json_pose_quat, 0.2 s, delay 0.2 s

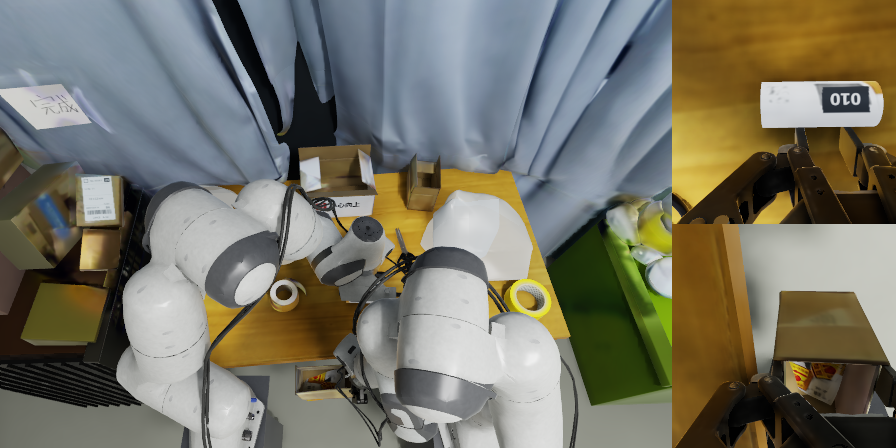R 81 -12 -28, 8 18 -98, -100 -5 -9, 67. L 319 -33 26, 0 1 -100, 2 100 1, 30. Camera -120 28 1127, 51 0 -86, 1 -100 0
{"right": {"position": [0.081, -0.012, -0.028], "rotation": [0.092, -0.723, 0.684, 0.034], "gripper": 0.067}, "left": {"position": [0.319, -0.033, 0.026], "rotation": [0.001, 0.012, 1.000, 0.006], "gripper": 0.030}}

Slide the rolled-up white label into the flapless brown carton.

{"right": {"position": [0.086, -0.012, -0.027], "rotation": [0.095, -0.724, 0.682, 0.038], "gripper": 0.066}, "left": {"position": [0.266, -0.029, 0.027], "rotation": [-0.031, 0.248, 0.968, -0.007]}}
